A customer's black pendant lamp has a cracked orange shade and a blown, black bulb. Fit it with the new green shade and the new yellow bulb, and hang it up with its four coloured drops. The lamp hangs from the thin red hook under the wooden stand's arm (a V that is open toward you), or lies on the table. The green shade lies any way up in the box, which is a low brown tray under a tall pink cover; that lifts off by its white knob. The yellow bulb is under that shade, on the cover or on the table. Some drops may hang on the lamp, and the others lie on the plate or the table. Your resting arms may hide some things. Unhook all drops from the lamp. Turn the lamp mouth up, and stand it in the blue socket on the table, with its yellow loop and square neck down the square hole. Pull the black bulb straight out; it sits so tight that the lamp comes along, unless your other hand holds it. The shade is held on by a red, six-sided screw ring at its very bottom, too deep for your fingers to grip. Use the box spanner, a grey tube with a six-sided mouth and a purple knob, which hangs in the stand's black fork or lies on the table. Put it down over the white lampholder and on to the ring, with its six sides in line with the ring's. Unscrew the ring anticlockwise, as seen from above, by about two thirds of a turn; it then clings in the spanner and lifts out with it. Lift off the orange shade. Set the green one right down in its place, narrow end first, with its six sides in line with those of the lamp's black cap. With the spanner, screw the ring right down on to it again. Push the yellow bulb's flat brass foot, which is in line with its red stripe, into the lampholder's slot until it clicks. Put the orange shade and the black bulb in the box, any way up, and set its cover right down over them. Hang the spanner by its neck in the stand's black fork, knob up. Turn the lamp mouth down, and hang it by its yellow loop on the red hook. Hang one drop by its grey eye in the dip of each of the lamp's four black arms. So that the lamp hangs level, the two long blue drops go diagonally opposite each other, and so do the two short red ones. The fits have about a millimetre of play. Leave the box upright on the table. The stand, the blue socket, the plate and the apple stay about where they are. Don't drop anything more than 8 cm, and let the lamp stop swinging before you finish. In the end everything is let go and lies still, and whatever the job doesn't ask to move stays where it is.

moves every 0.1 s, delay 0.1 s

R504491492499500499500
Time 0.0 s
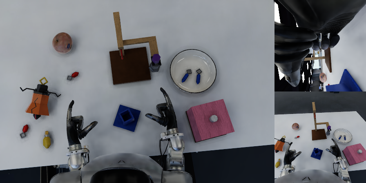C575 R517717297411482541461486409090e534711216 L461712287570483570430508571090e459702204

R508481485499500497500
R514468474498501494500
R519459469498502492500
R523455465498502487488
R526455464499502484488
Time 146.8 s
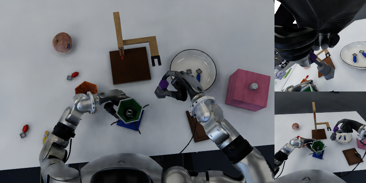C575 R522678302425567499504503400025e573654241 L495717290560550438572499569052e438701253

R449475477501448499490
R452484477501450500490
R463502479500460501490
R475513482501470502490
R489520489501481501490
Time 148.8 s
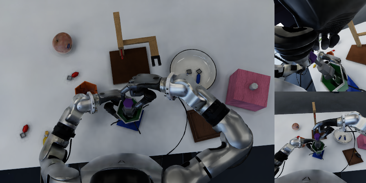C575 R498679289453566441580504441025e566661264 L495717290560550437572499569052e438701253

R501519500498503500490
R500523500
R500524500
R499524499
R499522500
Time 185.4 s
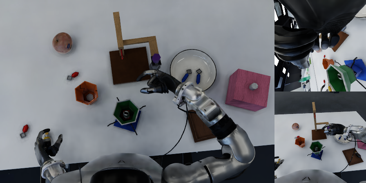C575 R507683304405511471522460411037e571672255 L431723269531554578405508532041e453692195

L479523473492470506500
L482519477492479506500
L485516479493483505500
L490510485494491504500
L496505490496496502500
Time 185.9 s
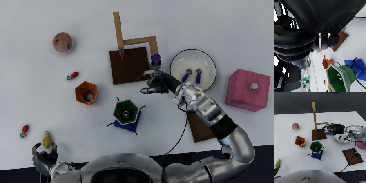C575 R507684304405511471522460411037e571672255 L423731261496560580400503493041e462697198

L499502494497499502500
L500502495
L500502496
L501502496
L501501497
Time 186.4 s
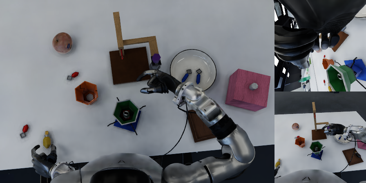C575 R507684304405511471522460411037e571672255 L422732260493562578400501491041e463697198

L501501498
hold
hold
hold
L498506504
L496511508501500501500
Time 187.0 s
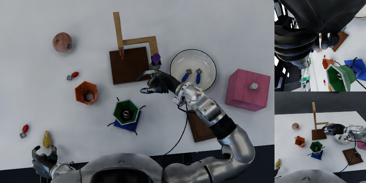C575 R507684304405511471522460411037e571672255 L422732260493563577400501491041e463697198

L496513511
L497511511
L498506507
L498503502
L499502500499500500475
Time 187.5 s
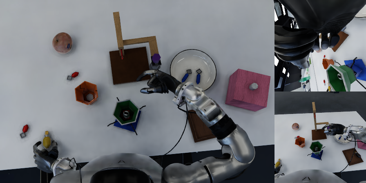C575 R507684304405511471522460411037e571672255 L421736264492562578400500491041e462700202

L499501500499500500475
L500502500499500499492
L500501500500500499493
L500501500500500499493
L500501500500500499493
L500494500
L500486500
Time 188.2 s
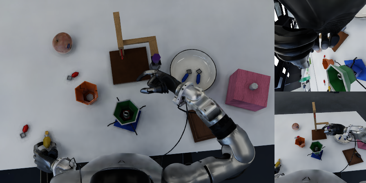C575 R507684304405511471522460411037e571672255 L421736264492562578400500491025e462700202

L500479500
L500473502
L500474502
L501475502
L500483502
